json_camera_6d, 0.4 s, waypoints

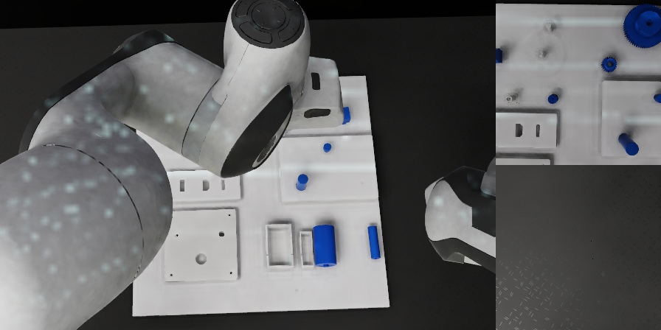R 333 57 905, -1 33 95, 100 -6 3, 30. L 18 -48 877, 0 31 95, 100 -5 2, 33. Camera 1006, 0 -33 -95
{"right": {"position": [0.333, 0.057, 0.905], "rotation": [-0.061, -0.944, 0.325, 0.998, -0.056, 0.025], "gripper": 0.030}, "left": {"position": [0.018, -0.048, 0.877], "rotation": [-0.053, -0.948, 0.314, 0.999, -0.050, 0.019], "gripper": 0.033}}

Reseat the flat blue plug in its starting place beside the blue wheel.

{"right": {"position": [0.333, 0.057, 0.905], "rotation": [-0.062, -0.944, 0.324, 0.998, -0.057, 0.025], "gripper": 0.030}, "left": {"position": [0.015, -0.045, 0.871], "rotation": [-0.055, -0.946, 0.321, 0.999, -0.053, 0.015], "gripper": 0.033}}
